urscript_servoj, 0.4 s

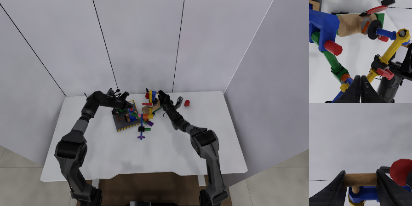R joints 26 126 -73 -4 -51 95, 539 -49 211, 89 46 5, 1 7 -100, 34. L joints -9 103 -91 -42 60 -28, 428 121 253, 30 -63 -71, 46 -56 69, 0. Camera -105 -28 1071, 56 1 -83, 2 -100 -1
servoj([0.4459, 2.1946, -1.2784, -0.0715, -0.8817, 1.6664]) # right
rq_move(168) # right
servoj([-0.1508, 1.8049, -1.5949, -0.7384, 1.0509, -0.4955]) # left
rq_move(255) # left

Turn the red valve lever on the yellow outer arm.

servoj([0.4225, 2.1532, -1.3067, -0.1388, -0.8374, 1.7126]) # right
rq_move(174) # right
servoj([-0.1540, 1.8049, -1.5949, -0.7384, 1.0509, -0.4955]) # left
